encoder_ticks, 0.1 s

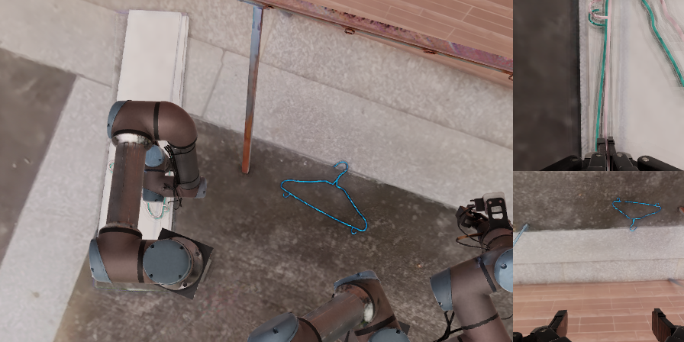R joints 45 -126 111 -94 -71 -41, 373 -365 1038, 46 1 -89, 0 100 1, 88. L joints 110 15 96 -202 -91 4, 304 552 55, 2 -1 -100, -28 96 -1, 4. Camera 54 78 2508, 15 6 -99, 37 -93 0
2558,615,3314,974,1242,1584,88,3297,2222,3143,-255,1016,2095,4

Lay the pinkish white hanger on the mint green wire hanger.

2558,615,3314,974,1242,1584,88,3298,2226,3138,-253,1015,2096,0
